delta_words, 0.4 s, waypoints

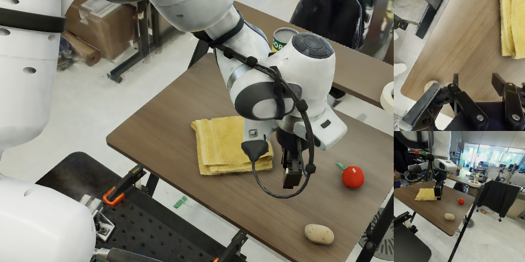R 189 849 674, 1 100 3, 5 -3 100, 60. Camera 943, 0 73 68, 100 0 0

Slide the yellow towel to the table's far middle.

R left 94 up 15 away 141 tipnear 2 ccw 6 tipleft 1 close 1
